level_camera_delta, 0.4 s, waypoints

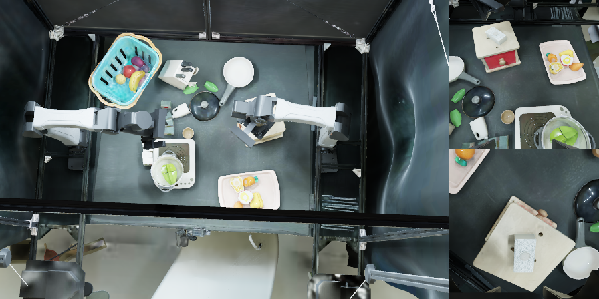R 137 2017 472, -5 100 5, -76 -6 64, 54. L -205 1973 386, 75 66 -4, -4 -1 -100, 73. Camera 2214, 0 99 17, 100 0 0

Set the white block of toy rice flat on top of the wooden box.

R502496500501500501500 L500500500500500500500
